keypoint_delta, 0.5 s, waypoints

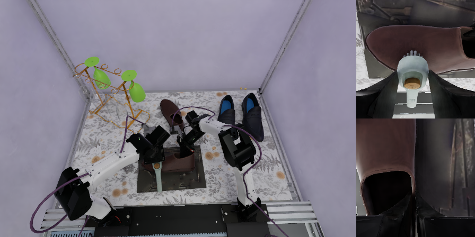R 11 925 399, -70 61 -38, 3 55 83, 3. L -105 843 344, 4 93 36, 98 -10 15, 43. Camera 973, 0 83 56, 100 0 0

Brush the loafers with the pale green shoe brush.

R502503496504506502504501495 L427508508470510472554500491
